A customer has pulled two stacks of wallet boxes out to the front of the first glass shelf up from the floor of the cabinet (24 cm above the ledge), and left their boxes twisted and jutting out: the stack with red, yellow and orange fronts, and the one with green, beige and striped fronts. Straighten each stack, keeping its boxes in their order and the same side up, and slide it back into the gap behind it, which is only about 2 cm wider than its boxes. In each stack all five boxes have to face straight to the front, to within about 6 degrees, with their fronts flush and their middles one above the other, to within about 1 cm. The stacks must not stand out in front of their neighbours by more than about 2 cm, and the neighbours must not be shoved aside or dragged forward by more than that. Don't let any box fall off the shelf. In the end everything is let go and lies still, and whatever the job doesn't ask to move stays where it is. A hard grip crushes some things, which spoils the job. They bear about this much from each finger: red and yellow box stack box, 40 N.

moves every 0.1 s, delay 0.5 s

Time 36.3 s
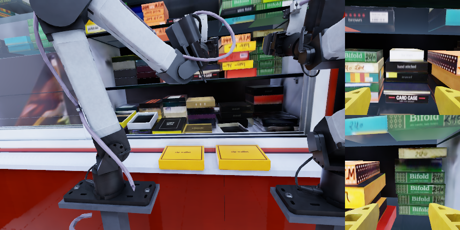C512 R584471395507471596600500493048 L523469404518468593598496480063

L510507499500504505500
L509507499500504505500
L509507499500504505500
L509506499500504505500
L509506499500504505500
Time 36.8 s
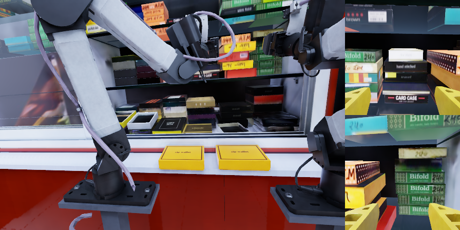C512 R584471395507471596600500493048 L523469404519469593598497480063

L509506499500504505500
L509506499500504505500
L509506499500504505500
L508507499499503505500
L506507500499502504500
L504506500499501503500
L503505500
L502504500
L502504500
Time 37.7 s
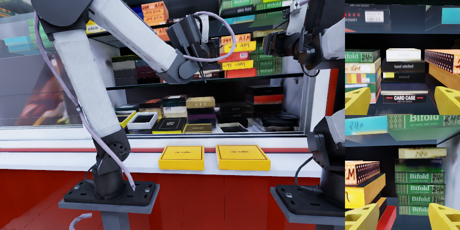C512 R584471395507471596600500493048 L524469404521469593597498478063

L502504500
L502504500
L502504500
L502503500
L501503499
L501502499
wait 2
R501495512504500500500 L501496511504501500500
R502489524508500500500 L502491523507501499500
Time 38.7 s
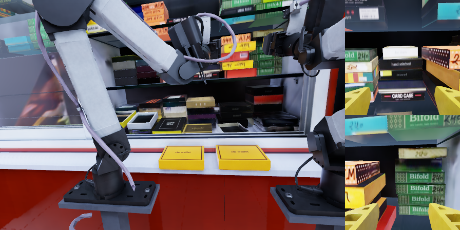C512 R584471395507471596600500493048 L525470405522470593597501477063

R504486535510500499500 L503489535509500498500
R506486540510501499500 L506485539510501496500
R505482523511502499500 L505484524509503495500
R503473519514502498500 L506484524508504495500
R504473522513501498500 L505483527507504495500
R505481529510501499500 L505484531507503495500
R506490533507501499500 L505489534506502496500
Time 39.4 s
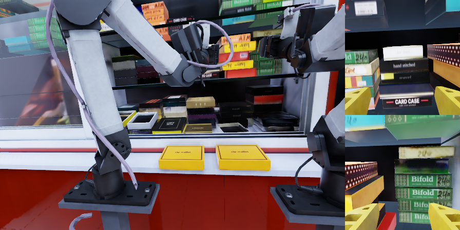C512 R586474407506471596600501495048 L526471416521466592598504479063

R505491534507501499500 L507492535505502496500
R504490525506501499500 L507492526505502496500
R502492515505501500500 L506492515504502497500
R498494504503501500500 L510492502503502497500
R496495501503501500500 L515491497503502497500
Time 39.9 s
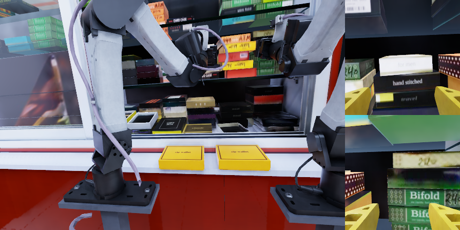C512 R588469419505462592600500494048 L528469429521460589597503478063

R493498502 L518492496502501497500
R492500503 L520495494
R488502504 L521497494
R484502504 L522498493
R486502504 L518499494
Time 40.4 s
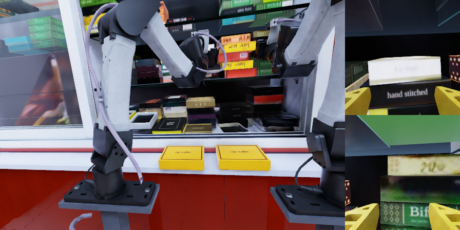C512 R588467426505457590600500495048 L531468437522458588597503477063

R485503504 L517500492501503500500
R486504503498497498500 L515500490501504501500
R488504503498496498500 L514501490501505501500
R498513498493495498500 L502510489496505502500
R509521493489495499500 L490518487492505503500
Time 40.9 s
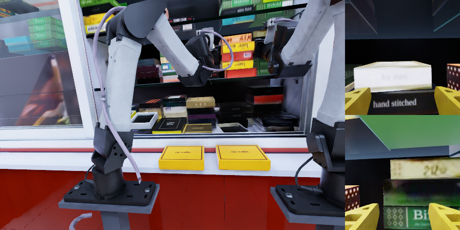C512 R587466426510456589600502490048 L535467437518457588598500480063

R510530490482495499500 L491526485486505505500
R509536489478497501500 L493522486483503504500
R501540492474497502500 L496520489480502503500
R499547495470497503500 L498528489476500504500
R501553496467498503500 L498537491472499506500
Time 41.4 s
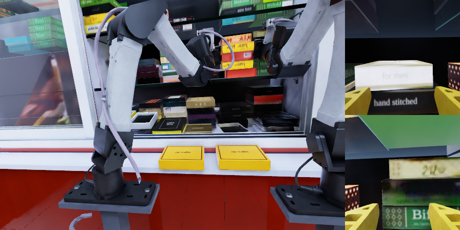C512 R588467426510457590599501489048 L534469437518459589598501480062

R503556496465499503500 L497542492471498507500
R502551496468499502500 L496539493473497506500
R501542495472499501500 L496531494476497505500
R500529496479499500500 L496516496483497503500
R500519498485499500500 L496506498489498501500
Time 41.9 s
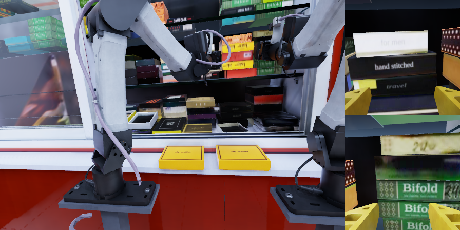C512 R591474422508478597600501492048 L534477433525480595597502474062

R502507507491499499500 L497495506494498500500
R503499516495499499500 L499487515498498498500
R498499516497499498500 L506485511
R491504511497499499500 L511491506
R486507505497500499500 L515500499
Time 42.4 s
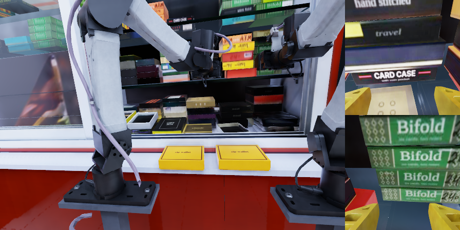C512 R591489421507512599600502492048 L534492432525514596597503474062

R482504505 L518501497
R481505505 L519500495
R479506505498497499500 L518499494
R481507504498496500500 L512499495
R481507503498494500500 L512499495
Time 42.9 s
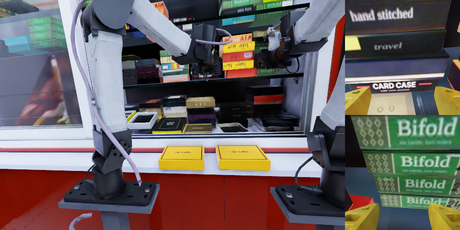C512 R591488426507515599600502492048 L535488435524515596597501476062

R485507502498493500500 L509499495
R490507500498492500500 L505499495501503500500
R496506496498492500500 L497498496500503500500
R503506491498492500500 L489498497500503500500
R498507477498493500500 L488499487500503500500
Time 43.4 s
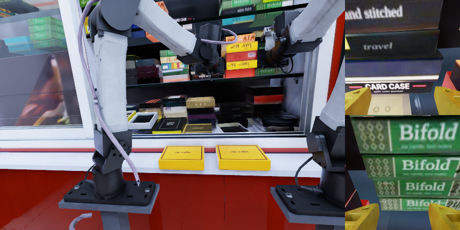C512 R591487426514514598599500486048 L538489435520516597598501479062

R494508463498496500500 L488497476
R489507461498496499500 L489492475
R488504460498497499500 L490490467503499498500
R490508459497498499500 L489492461503498498500
R490515458496499500500 L486494458503497498500
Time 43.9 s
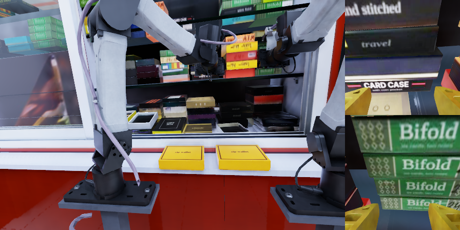C512 R591487425510514598599501490048 L538490435523517596597502477062

R485515458495501500508 L483491459503496498500
R481513460494503500508 L481489459503495497500
R481514464493504500500 L481491463502494498500
R475519471491505501500 L479492471502494498500
R472527478488507501500 L477493478502494499500
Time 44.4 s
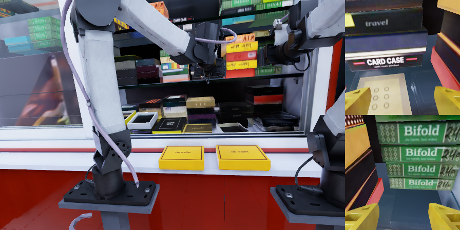C512 R588485410508512599600501492048 L536491423527518595596503472062

R477530486487507501500 L478496486501494499500
R481532490485509501500 L479495489503496499500
R484530492486511500500 L481495493505498498500
R479523492488510500500 L482495494506499498500
R485516494491510500500 L486491495506500497500
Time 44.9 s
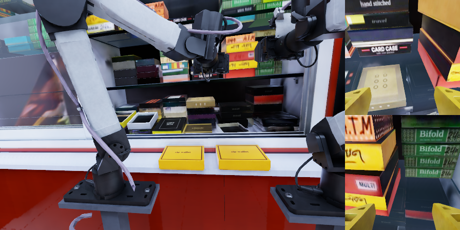C512 R577482396507511599600500493055 L533488408529515595596502471062

R493509497494511500500 L484485496510504495500
R497505499496510500500 L482483496513506494500
R498502500497508500500 L482483497513506494500
R501499503498506500500 L487480498513506493500
R504498506499505499500 L492480498512506493500
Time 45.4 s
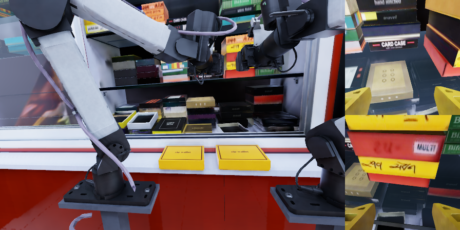C512 R560491392506526596600500494055 L528489404528513595596503471062

R505497507500504499500 L491483498512506493500
R505495507 L491484498511505494500
R505493508 L490484497510505494500
R504491509 L491483497510505494500
R503491508 L491485497509504494500
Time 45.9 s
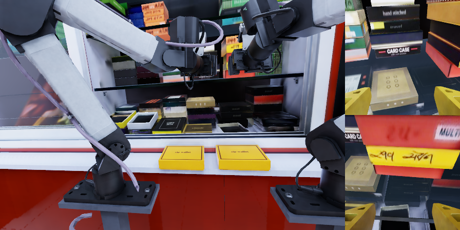C512 R558493394512531594599499488055 L523487404535503594594503465062

R502493505 L494488497507503495500
R501494503 L496490496505502496500
R501494502 L496490496504501497500
R501495501 L494492497504499497500
R501495501 L494493497503499497500
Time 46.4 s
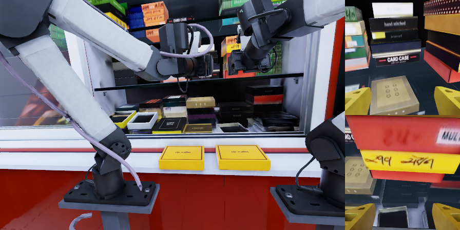C512 R558493397515532594599498485055 L520485404541493591591502459062

R501495501 L494493498503499498500
R501495501 L494494498503499498500
R501495501 L494494498503499498500
R501495501 L494494498503499498500
R501496501 L493494498503498498500
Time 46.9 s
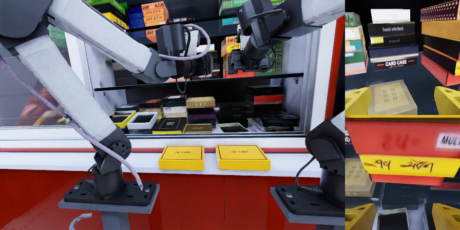C512 R558493397515532594599498485055 L521484404543490590590502457062

R500498500 L493494498503498498500
L493494498503498498500
L493495498502498497500
L493495498502498497500
L493495498502498497500
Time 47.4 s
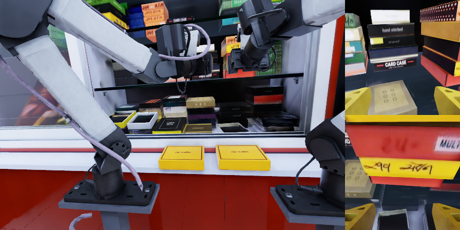C512 R559492397515531594599499485055 L521484404543490590590502456062

L493495498502498497500
L493495498502498497500
L493495498502498497500
L494495499502499498500
L496495499
L497497500
L498499501
L498500501
L498500501
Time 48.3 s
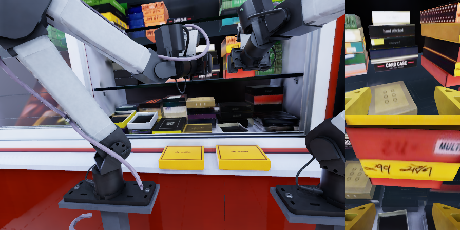C512 R559492397515531594599498485055 L520483403543489589590501457062

L498500501
R503505509494500501500 L498500501
R505510519488500502500 L498500501
R505511524487500502500 L498500501
R502513522489499502500
R500514517491498502500
R501509517494498502500
R501506522496498501500
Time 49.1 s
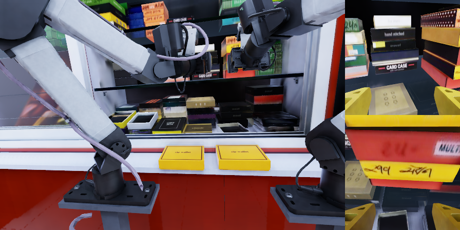C512 R559491399515532594599499485055 L520482403543488589590501457062

R501506526498498501500
R501504532
R502501535
R502498540504498500500
R503498543507498500500
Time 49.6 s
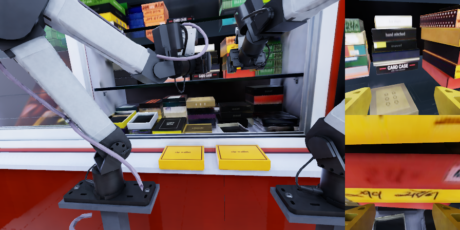C512 R562493407516541590599498483055 L519482403543487590590501457062

R503497544509499500500
R504495543509499500500
R503493538508499500500
R504493534507499500500
R503493528506499500500
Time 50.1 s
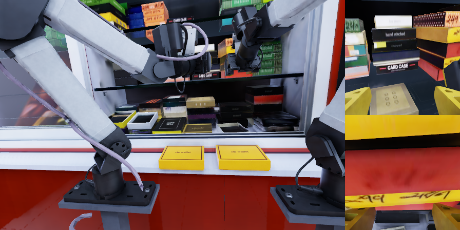C512 R563495419515542589599498484055 L519482403543487590590501457062

R502494524505499500500
R501494518504499501500
R501495514503499501500
R500495505503499501500
R500495499503500501500
